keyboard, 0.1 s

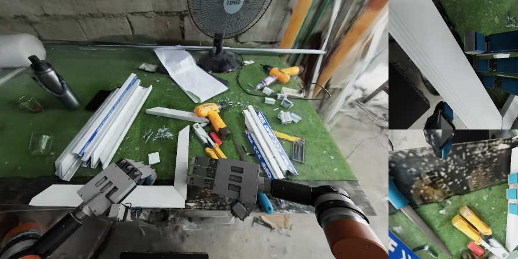R 87 556 131, 20 97 15, 64 -1 -77, 133, tips -101 -37 149, -160 -195 131, -128 -210 130, -101 -231 127. L -200 561 123, 1 100 1, 10 -1 99, 36, tips -102 48 144, -110 132 142, -72 130 133, -27 109 93. Camera 582, -2 81 59, 100 2 0

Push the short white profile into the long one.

R> a1 z2 L> x6
